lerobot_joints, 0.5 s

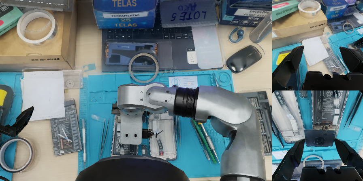R joints -89 -25 80 4 -18 -10 80, 230 15 49, 0 -2 -100, 6 100 -2, 68. L joints -6 47 54 -43 2 86 -83, 223 278 177, 77 -31 -57, -35 -94 4, 82. Camera 118 8 687, 26 0 -97, 1 -100 0
{"right_j1.pos": -89.3, "right_j2.pos": -24.6, "right_j3.pos": 79.6, "right_j4.pos": 4.2, "right_j5.pos": -17.7, "right_j6.pos": -9.7, "right_j7.pos": 80.1, "right_grip.pos": 83, "left_j1.pos": -6.2, "left_j2.pos": 47.1, "left_j3.pos": 53.5, "left_j4.pos": -43.3, "left_j5.pos": 2.2, "left_j6.pos": 85.9, "left_j7.pos": -83.3, "left_grip.pos": 100}

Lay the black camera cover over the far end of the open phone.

{"right_j1.pos": -93.2, "right_j2.pos": -22.2, "right_j3.pos": 84.6, "right_j4.pos": 4.6, "right_j5.pos": -13.6, "right_j6.pos": -6.2, "right_j7.pos": 76.6, "right_grip.pos": 69, "left_j1.pos": -6.2, "left_j2.pos": 47.1, "left_j3.pos": 53.5, "left_j4.pos": -43.3, "left_j5.pos": 2.2, "left_j6.pos": 85.9, "left_j7.pos": -83.3, "left_grip.pos": 100}
